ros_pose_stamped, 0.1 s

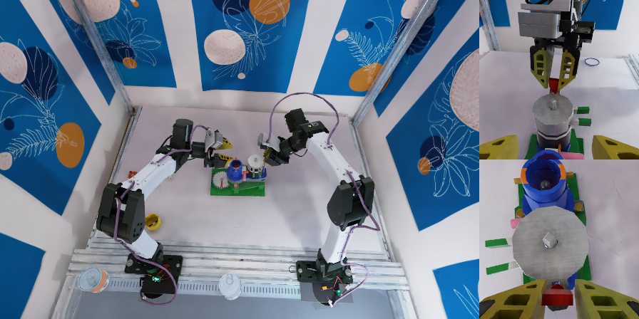R 363 -87 199, 5 62 -78, 100 -8 0, 17. L 343 55 253, 11 -97 -23, -99 -12 1, 48. Camera -165 18 991, 55 0 -84, 4 -100 3
right_pose: {position: {x: 0.3631, y: -0.0867, z: 0.1987}, orientation: {x: -0.695, y: -0.639, z: -0.242, w: 0.223}}
right_gripper: {position: 0.0172}
left_pose: {position: {x: 0.3430, y: 0.0553, z: 0.2529}, orientation: {x: 0.588, y: -0.521, z: 0.461, w: 0.413}}
left_gripper: {position: 0.0479}

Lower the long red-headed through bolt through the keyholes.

right_pose: {position: {x: 0.3611, y: -0.0870, z: 0.1977}, orientation: {x: -0.643, y: -0.686, z: -0.237, w: 0.245}}
right_gripper: {position: 0.0027}
left_pose: {position: {x: 0.3429, y: 0.0552, z: 0.2531}, orientation: {x: 0.588, y: -0.521, z: 0.461, w: 0.413}}
left_gripper: {position: 0.0484}
